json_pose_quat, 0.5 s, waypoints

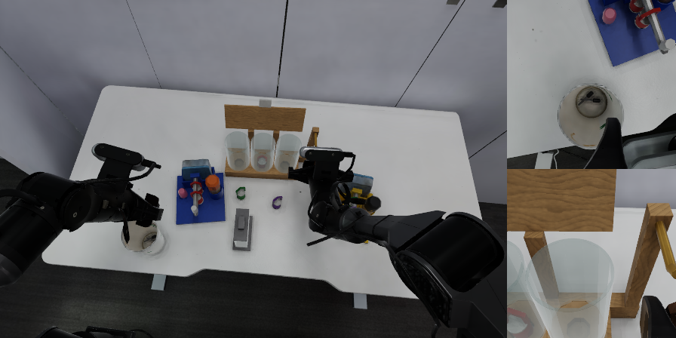R 448 -98 172, 86 3 -51, 3 -100 -1, 24. L 255 257 290, 31 -6 -95, -18 -98 0, 56. Camera 83 24 858, 42 4 -91, 9 -100 0
{"right": {"position": [0.448, -0.098, 0.172], "rotation": [0.013, -0.868, -0.013, -0.496], "gripper": 0.024}, "left": {"position": [0.255, 0.257, 0.290], "rotation": [0.016, 0.983, -0.089, 0.158], "gripper": 0.056}}

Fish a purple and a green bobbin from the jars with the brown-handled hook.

{"right": {"position": [0.457, -0.099, 0.171], "rotation": [0.012, -0.871, -0.009, -0.490], "gripper": 0.013}, "left": {"rotation": [0.016, 0.983, -0.089, 0.157]}}
